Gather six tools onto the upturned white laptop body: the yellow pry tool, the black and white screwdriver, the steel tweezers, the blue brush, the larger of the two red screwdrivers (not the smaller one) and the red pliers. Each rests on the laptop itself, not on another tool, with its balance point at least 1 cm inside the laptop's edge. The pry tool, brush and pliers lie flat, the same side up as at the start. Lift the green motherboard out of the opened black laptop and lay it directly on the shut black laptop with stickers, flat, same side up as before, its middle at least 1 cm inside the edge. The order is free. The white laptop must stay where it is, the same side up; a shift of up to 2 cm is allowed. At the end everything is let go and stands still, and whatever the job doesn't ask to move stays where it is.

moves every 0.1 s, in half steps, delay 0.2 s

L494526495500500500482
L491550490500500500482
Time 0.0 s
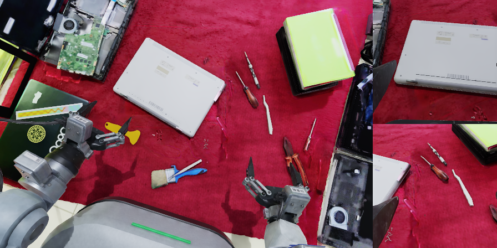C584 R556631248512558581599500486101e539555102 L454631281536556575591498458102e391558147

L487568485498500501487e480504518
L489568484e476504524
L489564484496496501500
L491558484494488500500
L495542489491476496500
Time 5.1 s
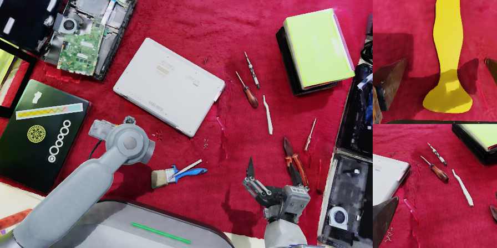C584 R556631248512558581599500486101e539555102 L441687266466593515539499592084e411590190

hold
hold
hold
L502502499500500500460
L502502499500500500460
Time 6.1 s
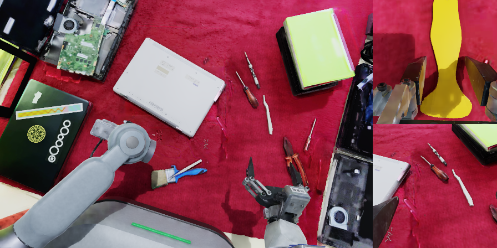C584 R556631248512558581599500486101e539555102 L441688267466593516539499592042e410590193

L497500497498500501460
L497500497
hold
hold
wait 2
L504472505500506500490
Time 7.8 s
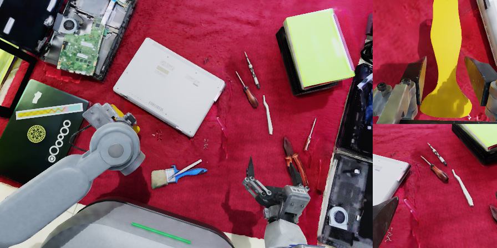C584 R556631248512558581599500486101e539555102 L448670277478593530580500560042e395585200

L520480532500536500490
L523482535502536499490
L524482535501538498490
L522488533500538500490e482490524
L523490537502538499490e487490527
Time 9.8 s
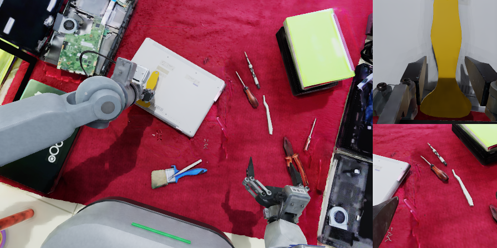C584 R556631248512558581599500486101e539555102 L467675306515593534592499461042e383570239

L504510505
L505512503e504490522
L502514501e503488524
L499510504
L499504504
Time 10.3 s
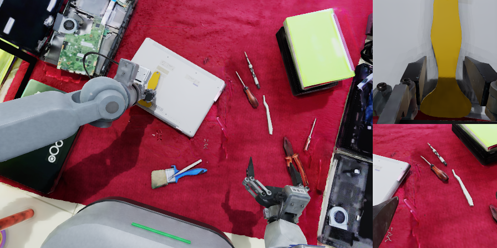C584 R556631248512558581599500486101e539555102 L467678306515593534592499461042e384569242

hold
L505498503
L505500503
hold
hold
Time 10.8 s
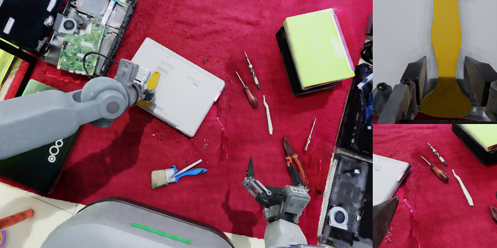C584 R556631248512558581599500486101e539555102 L467679306515593534592499461042e384568243

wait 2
L500498500500500500515
L500496500500500500515
L504466491500504500512
L509434481499506498500e470468511
L528418459500514494500e462460511
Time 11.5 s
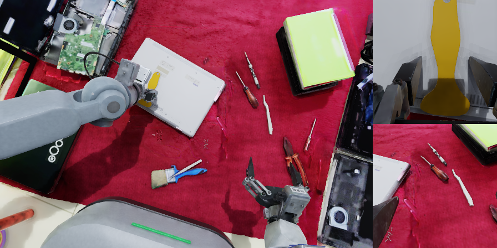C584 R556631248512558581599500486101e539555102 L467677305515593534592500460054e383567244

L543418438502522493500
L542442428500522494500
L534460438500520492500
L527474440498518494500e484476509
L527480440499516496500e489478513
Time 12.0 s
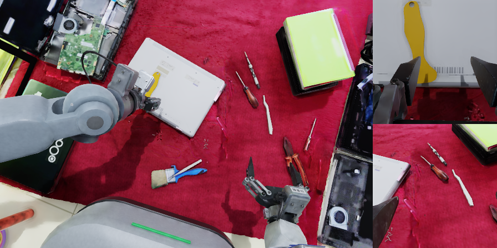C584 R556631248512558581599500486101e539555102 L475660293525591532585495447054e376560244

L531488441499518496500
L529494442498520494500
L527502442498518494500
L525510441501518496500
L528514438498518494500
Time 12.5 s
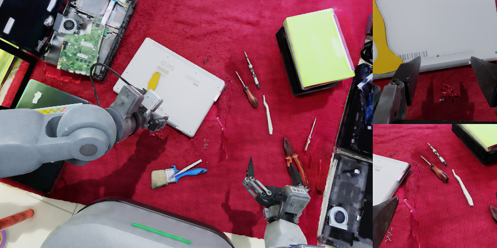C584 R556631248512558581599500486101e539555102 L482658280534590527575492434054e375557246

L529516435496518495500e507500510
L528514440499518496500e510500512
L529514442501520496500
L530516444500518494500
L525518443498516494500
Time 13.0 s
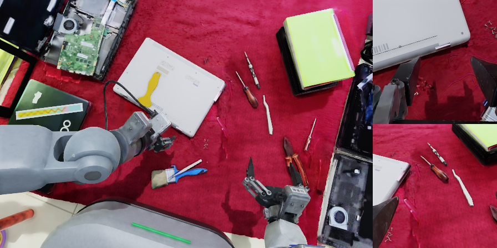C584 R556631248512558581599500486101e539555102 L489661266541589521564489424054e376558246

L523522441497516497500
L523524443499516496500
L524526445499516496500
L521530444499514498500
L522528452499512498500
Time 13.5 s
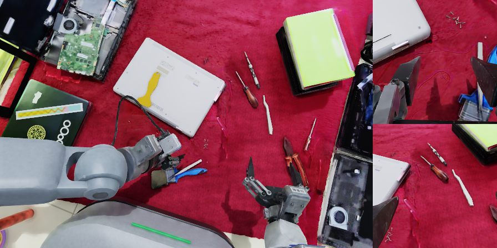C584 R556631248512558581599500486101e539555102 L497666251549586513549485414054e379562246

L516524456498510499500
L510520468499506498500
L505514480
L503512482
L508510483
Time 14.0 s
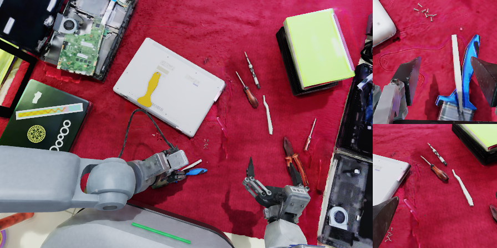C584 R556631248512558581599500486101e539555102 L502671242552585509542484411054e383566246

L507512481e511506503
L504512484500502500500e510504505
L503510489
L504508491
L505508488
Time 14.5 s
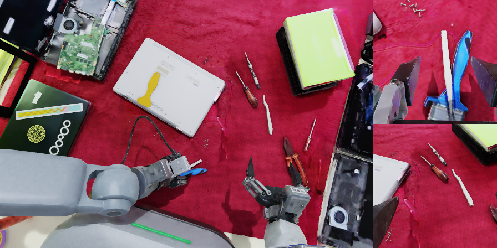C584 R556631248512558581599500486101e539555102 L504674239552585509541485410054e386568245

L501508489
L500504492
L497502497
hold
hold
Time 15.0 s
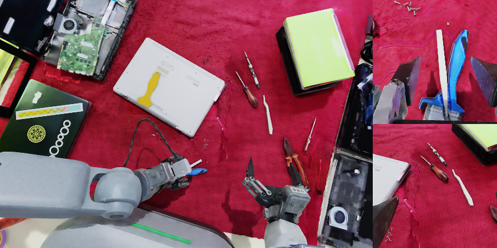C584 R556631248512558581599500486101e539555102 L504675237552585509541485410054e387569245

L499516496498500501469
L499528496498500501469
L497532497501500502478
L495520497501500502494
L497514497
L500514500
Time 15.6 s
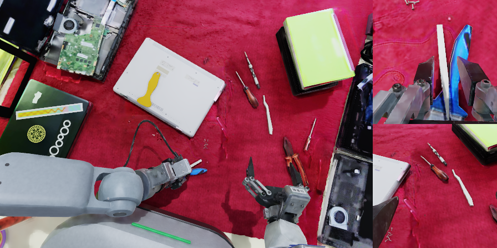C584 R556631248512558581599500486101e539555102 L504680236552585509541484410024e388570244

L499516498
L498516499
L498518499
L499518498
L499512498
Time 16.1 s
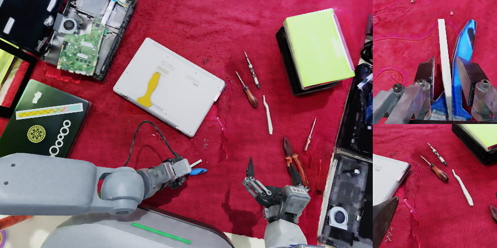C584 R556631248512558581599500486101e539555102 L504683236552585509541484410024e390571244

L498504499
hold
hold
hold
L499498498500500500476
L499496498500500500476
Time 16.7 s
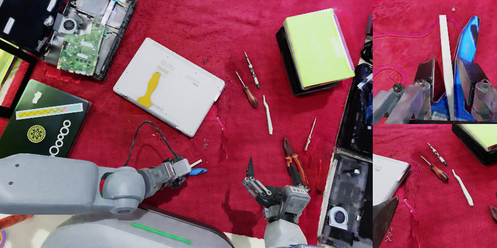C584 R556631248512558581599500486101e539555102 L504684236551585509541484410024e390572244

L500496500500500500486
L498498501500500500494
L498500501500500500494
L498500501500500500494
hold
